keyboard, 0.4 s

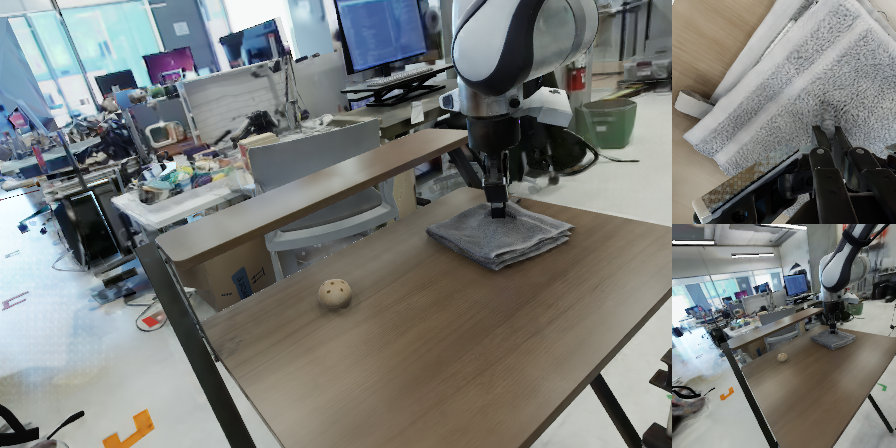R 211 313 643, 3 100 2, -38 3 -93, 9. Camera 358, -8 40 91, 98 20 0

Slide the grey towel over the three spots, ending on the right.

> d3 w19 x9
